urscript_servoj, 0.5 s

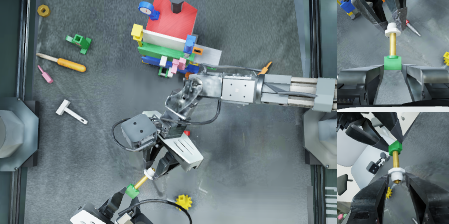R joints -11 19 7 70 63 -73, -82 40 190, -77 43 -47, 63 60 -49, 23. L joints -37 14 -1 35 87 -82, -133 88 194, 53 -23 -81, -69 -68 -26, 25. Camera 2 -2 719, 8 1 -100, -1 -100 -1
servoj([-0.1860, 0.3352, 0.1181, 1.2230, 1.0941, -1.2656]) # right
rq_move(156) # right
servoj([-0.6447, 0.2449, -0.0150, 0.6053, 1.5170, -1.4279]) # left
rq_move(149) # left

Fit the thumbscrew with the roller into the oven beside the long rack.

servoj([-0.1662, 0.3494, 0.0962, 1.2300, 1.0770, -1.2498]) # right
rq_move(255) # right
servoj([-0.6444, 0.2449, -0.0150, 0.6032, 1.5170, -1.4279]) # left
rq_move(255) # left
